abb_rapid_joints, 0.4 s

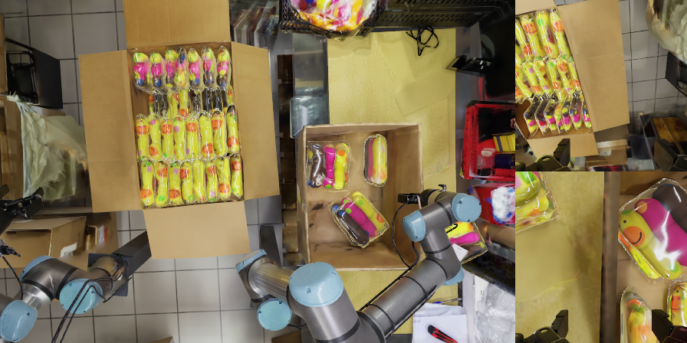R joints 31 -66 93 -115 -90 -66, 429 -784 257, -1 3 -100, -12 99 3, 88. L joints 73 -126 111 -103 -81 -15, 376 391 568, 49 1 -87, 0 100 1, 88. Camera 521 -227 1491, -4 0 -100, 9 -100 -1
T_ROB_R: MoveAbsJ [30.7,-66.3,92.7,-114.7,-89.7,-65.8], vmax, fine, tool0;
T_ROB_R: g_MoveTo 87.6;
T_ROB_L: MoveAbsJ [72.7,-126.4,111.4,-103.2,-81.2,-14.8], vmax, fine, tool0;
T_ROB_L: g_MoveTo 87.6;

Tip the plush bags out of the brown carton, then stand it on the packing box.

T_ROB_R: MoveAbsJ [30.6,-66.4,93.0,-114.8,-89.6,-65.9], vmax, fine, tool0;
T_ROB_R: g_MoveTo 83.6;
